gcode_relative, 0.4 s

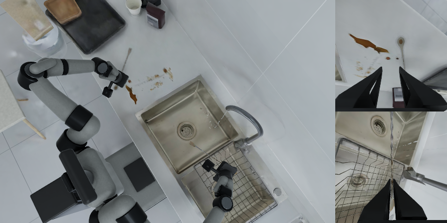R 493 -228 265, 40 43 -81, 77 32 55, 6. L 294 406 250, 20 11 -97, -45 89 1, 40. Camera 223 -163 1567, 14 22 -97, 85 -53 0

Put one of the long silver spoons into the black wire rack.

T1 G91 G1 X23.9 Y-100.3 Z-9.4 A-3.8 B4.4 C-14.2 S0.0
T2 G91 G1 X-3.6 Y37.3 Z-38.1 A-0.2 B-0.3 C11.0 S42.0
